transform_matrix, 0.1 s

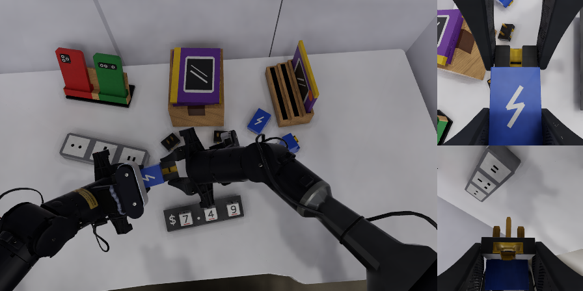R 308 40 169, 19 74 -64, -87 -18 -46, 38. L 291 100 178, 50 -46 -73, -86 -20 -46, 36. Camera 100 -34 799, 37 -3 -93, -7 -100 0
right matrix: 0.458 -0.869 0.185 0.308 -0.645 -0.182 0.742 0.040 -0.612 -0.460 -0.644 0.169; gripper: 0.038
left matrix: -0.068 -0.863 0.500 0.291 -0.866 -0.198 -0.458 0.100 0.495 -0.464 -0.735 0.178; gripper: 0.036

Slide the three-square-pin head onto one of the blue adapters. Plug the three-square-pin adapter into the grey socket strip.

right matrix: 0.458 -0.870 0.185 0.307 -0.646 -0.182 0.741 0.047 -0.611 -0.459 -0.645 0.170; gripper: 0.027
left matrix: -0.069 -0.863 0.500 0.291 -0.866 -0.197 -0.460 0.100 0.495 -0.465 -0.734 0.178; gripper: 0.024
